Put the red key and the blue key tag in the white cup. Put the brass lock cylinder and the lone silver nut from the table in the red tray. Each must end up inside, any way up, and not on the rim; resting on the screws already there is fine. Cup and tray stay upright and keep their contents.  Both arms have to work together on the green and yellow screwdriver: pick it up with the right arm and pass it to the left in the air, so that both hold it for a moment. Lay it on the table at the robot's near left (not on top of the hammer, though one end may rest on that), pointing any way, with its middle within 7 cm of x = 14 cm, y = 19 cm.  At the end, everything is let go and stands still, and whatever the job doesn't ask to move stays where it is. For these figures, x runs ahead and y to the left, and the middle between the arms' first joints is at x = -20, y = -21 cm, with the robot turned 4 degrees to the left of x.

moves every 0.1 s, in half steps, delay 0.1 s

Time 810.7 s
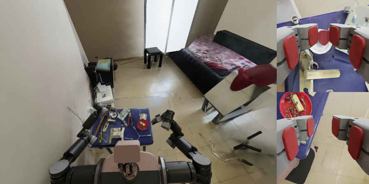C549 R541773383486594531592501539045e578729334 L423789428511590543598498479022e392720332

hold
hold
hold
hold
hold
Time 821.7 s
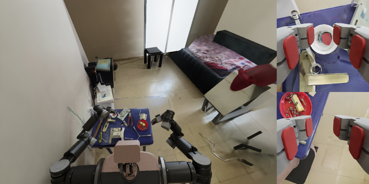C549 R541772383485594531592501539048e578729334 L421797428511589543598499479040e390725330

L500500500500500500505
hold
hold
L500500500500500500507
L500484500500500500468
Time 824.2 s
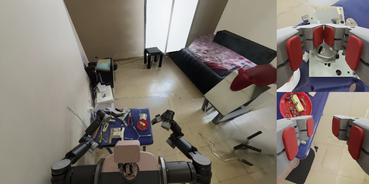C549 R541772383485594531592501539045e578729334 L450803432536579550582498443010e392735326

hold
hold
hold
R500500500500500500505
hold
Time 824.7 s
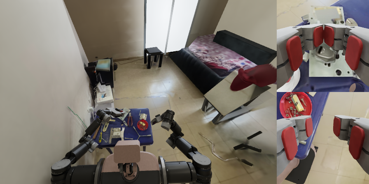C549 R541772383485594531592501539048e578729334 L450803432536579550582498443010e392735326

hold
hold
hold
hold
hold
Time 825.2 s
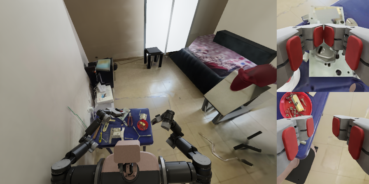C549 R541772383485594531592501539044e578729334 L450803432536579550582498443010e392735326

R500500500500500500505
hold
hold
hold
hold
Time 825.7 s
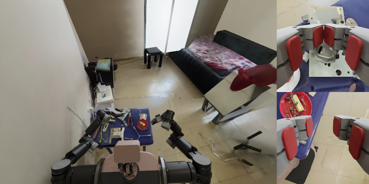C549 R541772383485594531592501539048e578729334 L450803432536579550582498443010e392735326

hold
hold
hold
hold
hold
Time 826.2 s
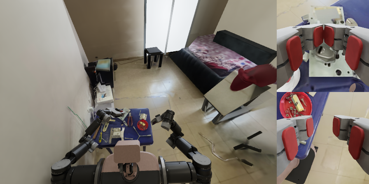C549 R541772383485594531592501539043e578729334 L450803432536579550582498443010e392735326

R500500500500500500505
hold
hold
R500500500500500500505
hold
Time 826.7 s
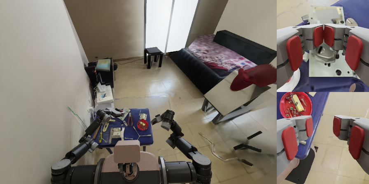C549 R541772383485594531592501539048e578729334 L450803432536579550582498443010e392735326

hold
hold
hold
hold
hold
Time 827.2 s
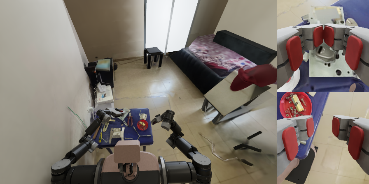C549 R541772383485594531592501539044e578729334 L450803432536579550582498443010e392735326

hold
hold
hold
R500500500500500500506
hold
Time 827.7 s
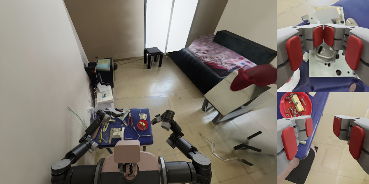C549 R541772383485594531592501539048e578729334 L450803432536579550582498443010e392735326

hold
hold
hold
hold
hold
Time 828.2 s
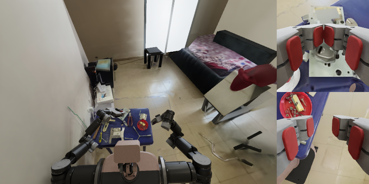C549 R541772383485594531592501539046e578729334 L450803432536579550582498443010e392735326

hold
L499502498
hold
R500500500500500500505 L499504498
hold
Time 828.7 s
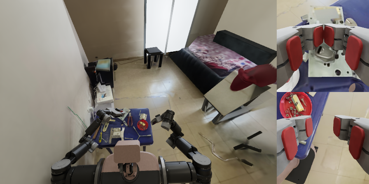C549 R541772383485594531592501539047e578729334 L450803432536579550582498443010e392735326

L499504498
R500500500500500500505 L500504500
hold
L500502500
L499504498
